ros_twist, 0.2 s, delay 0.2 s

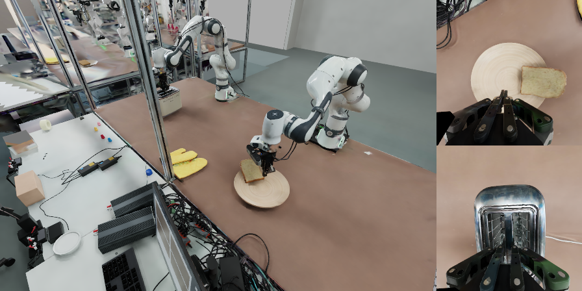R 536 -673 187, -2 2 -100, 11 -99 -2, 11. L 675 450 138, 0 2 -100, -43 -90 -2, 0. Camera 1385 832 925, -55 -56 -61, -71 70 0

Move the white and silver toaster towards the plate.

right_twist: {linear: {x: -0.003, y: 0.001, z: -0.002}, angular: {x: 0.00, y: 0.00, z: 0.00}}
right_gripper: {position: 0.000}
left_twist: {linear: {x: 0.000, y: 0.000, z: 0.000}, angular: {x: 0.00, y: 0.00, z: 0.00}}
left_gripper: {position: 0.000}
